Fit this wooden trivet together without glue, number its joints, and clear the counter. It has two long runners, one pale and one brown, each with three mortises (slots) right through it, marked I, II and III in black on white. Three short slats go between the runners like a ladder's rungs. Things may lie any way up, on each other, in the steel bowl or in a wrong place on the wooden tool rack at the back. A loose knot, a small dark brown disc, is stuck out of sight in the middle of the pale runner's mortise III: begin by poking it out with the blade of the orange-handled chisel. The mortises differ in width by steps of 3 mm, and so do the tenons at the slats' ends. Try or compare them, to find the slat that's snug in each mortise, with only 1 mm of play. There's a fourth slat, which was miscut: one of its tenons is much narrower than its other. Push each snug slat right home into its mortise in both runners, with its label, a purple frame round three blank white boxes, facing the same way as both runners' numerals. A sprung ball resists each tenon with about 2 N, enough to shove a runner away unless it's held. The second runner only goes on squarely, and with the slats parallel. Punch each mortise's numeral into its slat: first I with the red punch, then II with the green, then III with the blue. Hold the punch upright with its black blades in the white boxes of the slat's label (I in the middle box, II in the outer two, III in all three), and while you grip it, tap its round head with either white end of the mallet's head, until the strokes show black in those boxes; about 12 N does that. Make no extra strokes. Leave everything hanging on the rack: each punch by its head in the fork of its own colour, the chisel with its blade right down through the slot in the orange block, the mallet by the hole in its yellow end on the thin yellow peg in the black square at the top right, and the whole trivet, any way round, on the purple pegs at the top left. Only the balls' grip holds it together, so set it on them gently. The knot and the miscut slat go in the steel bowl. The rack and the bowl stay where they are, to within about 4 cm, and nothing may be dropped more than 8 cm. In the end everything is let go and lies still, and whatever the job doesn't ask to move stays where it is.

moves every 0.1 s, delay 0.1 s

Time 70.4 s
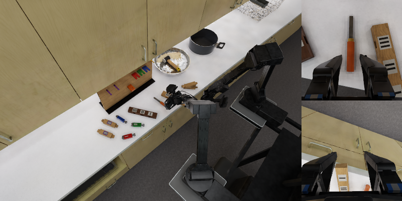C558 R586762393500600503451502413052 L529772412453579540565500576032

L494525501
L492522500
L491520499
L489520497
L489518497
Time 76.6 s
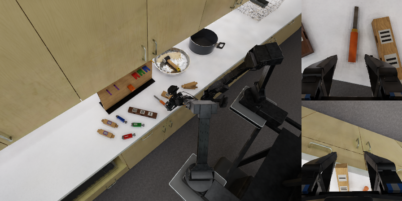C558 R586762393500600503451502413052 L531773410453579539565501576051

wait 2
R502501503503500498500 L497489500
R504503507506501496500 L494480498
R505504511509502494500 L490468496500500501500
R503504514512502494500 L487464493
R501503517513501495500 L484463490
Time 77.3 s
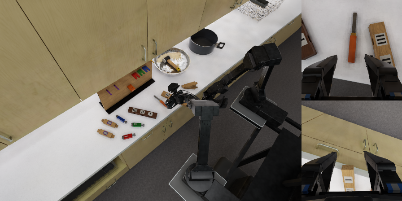C558 R588763396505599510448511415052 L531764410453579540566501575051

R499501512509499497500 L486475492
R495499514511500499500 L487477490
R493499517514501499500 L488473488
R493499518515501499500 L487469488
R488497520516500502500 L488472488
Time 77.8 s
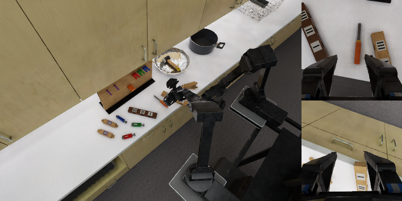C558 R588764402510595528446529421052 L527750407453579540566501575051

R484495523518500504500 L489478487
R477492523520499508500 L492488491
R472489523521499510500 L494496495
R467488519520498513500 L495503496
R464486517519497515500 L496504497
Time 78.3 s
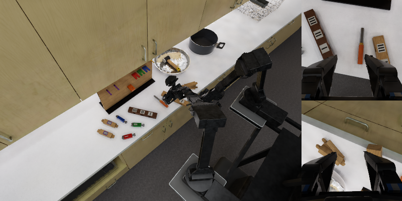C558 R580761413502583556438545435052 L525742405453578540565500576051

R461485511517495517500 L495504497
R460484508515494518500 L495504497
R457488503513494519500 L496503498
R456492500512493520500 L498503499
R456502494508492520500 L499503500
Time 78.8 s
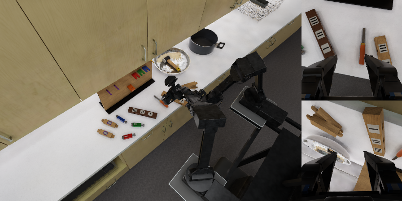C558 R566758416480568571430541441052 L524742404452579539565501576051

R457510490506491520500 L500503499
R471508492504493513500
R474511489502492512500
R472517485499491514500
R473517484499492513500 L500502500
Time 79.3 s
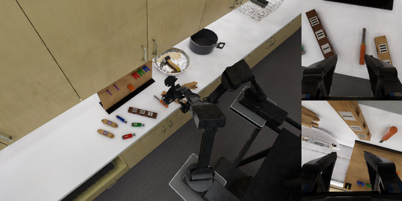C558 R553763413459556572427526437052 L524742404452579539565501576051

R476515483498492511500 L500503499
R480514484497493510500
R482512484497493509500
R485509486497494508500
R487507488498495507500
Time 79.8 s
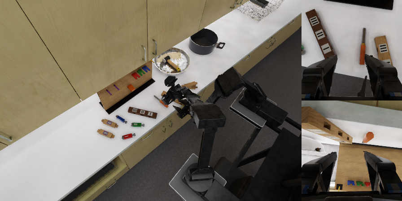C558 R546772407445553564430513430052 L524742404452579539565501576051

R489505491498496506500
R491503492499496504500
R492502492498497504500
R491501492498497504500
R492501493498497504500
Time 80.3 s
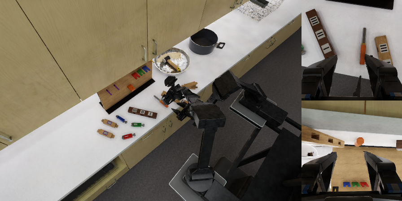C558 R544775404439552560433506426052 L524742404452579539565501576051

R492501493499498504500
R494499495499499503500
R495497496
R495495498
R495495498
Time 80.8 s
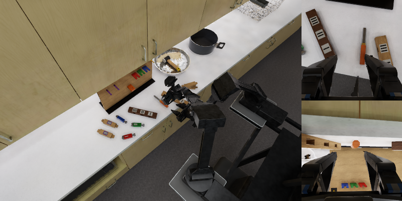C558 R543777402437551558434504425052 L524742404452579539565501576051

R495495498
R495495499
R496496498
R496496499
R498497499
R498497499
R499498500
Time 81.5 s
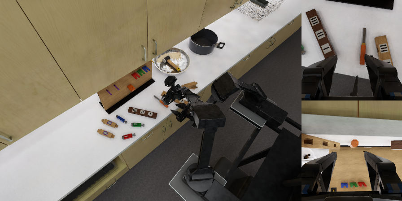C558 R542777402436551558434503425052 L524742404452579539565501576051

R499498499
hold
hold
hold
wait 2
R495497502500502500488
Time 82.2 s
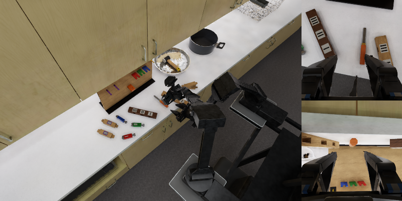C558 R542776402436550558434503425052 L524742404452579539565501576051

R489493504500505500488
R482492507500506500492
R481494509500506500500
R485496510500505501500
R490501511500503500500
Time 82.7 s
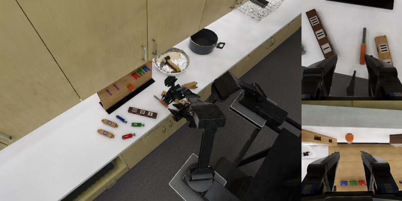C558 R536774403439550561430503428041 L524742404452579539565501576051

R492505512
R493508512
R495509512
R498507509
R498507508
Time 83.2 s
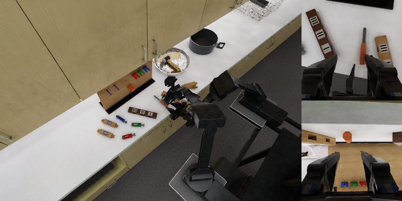C558 R532774405439549562429502429041 L524742404452579539565501576051

R497508509
R496509510
R498508510
R499506508
R501505506
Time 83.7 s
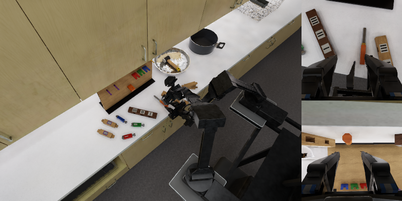C558 R531775407439550562429502429041 L524742404452579539565501576051

R501505505
R501505504
R501505505
R501503505
R501502502500500500466
